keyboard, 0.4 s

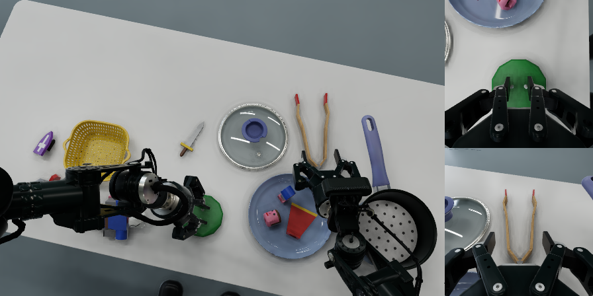R 225 945 260, -3 51 86, 100 -1 4, 73. L -44 954 120, 41 91 -7, -20 1 -98, 30. Camera 992, 0 96 28, 100 0 0

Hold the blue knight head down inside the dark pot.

L> d1 f6 s1 q14 x30
